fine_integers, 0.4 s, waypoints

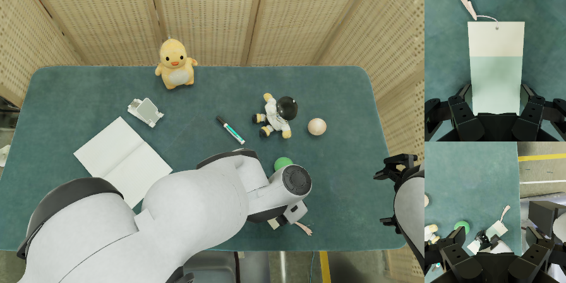R 345 -371 343, -2 0 -100, -100 1 2, 85. L 370 -192 13, 0 0 -100, -66 75 0, 66. Camera 233 -6 881, 36 1 -93, 9 -100 2
34514,-37096,34326,22030,-22190,-235,8489,37029,-19195,1254,-10994,29425,-46,6580

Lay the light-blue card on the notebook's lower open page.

34516,-37088,34324,22033,-22194,-234,8489,36933,-17951,2433,-11007,29438,-31,2557
